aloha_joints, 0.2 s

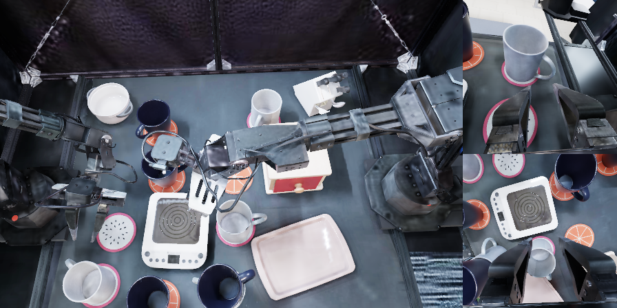R joints 6 15 -9 -9 62 27, -34 44 189, 9 37 -92, 96 -29 -3, 38. L joints 22 2 57 -46 82 137, -99 309 88, -86 21 -47, 9 96 27, 29. Camera -285 -27 839, 45 0 -89, -3 -100 -2
[0.392, 0.036, 0.994, -0.810, 1.424, 2.388, 0.47, 0.111, 0.256, -0.151, -0.154, 1.083, 0.472, 0.61]

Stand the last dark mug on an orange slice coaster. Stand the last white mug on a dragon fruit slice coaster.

[0.369, 0.067, 0.928, -0.891, 1.393, 2.331, 0.49, 0.174, 0.255, -0.189, -0.151, 1.155, 0.507, 0.62]
